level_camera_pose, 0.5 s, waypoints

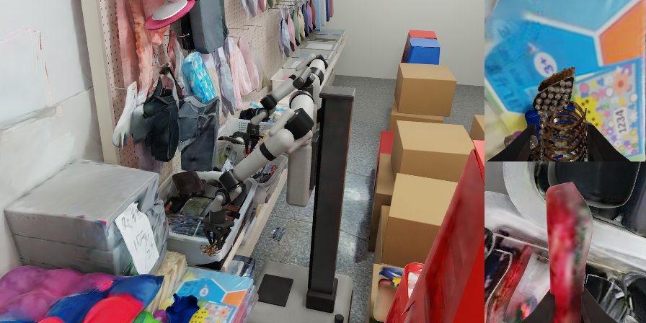R 28 890 1936, -20 92 -34, -98 -22 -3, 13. L -89 958 1317, -5 98 -19, 82 -7 -57, 30. Camera 1750, 0 43 90, 100 0 0
R507722734480592466402478497013 L478739579495598481582493443030

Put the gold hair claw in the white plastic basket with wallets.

R505730714482585450427454450007 L481731619484597485549494413024
